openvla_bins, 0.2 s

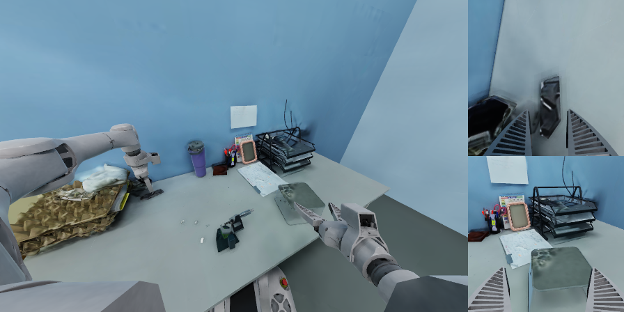R 299 187 496, 3 -16 99, 100 -1 -3, 119. L -487 178 759, -7 81 59, 64 49 -60, 53. Base. Camera 603, -1 -86 -50

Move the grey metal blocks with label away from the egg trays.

128 128 128 128 128 128 253 127 133 132 129 129 128 114 128 128 128
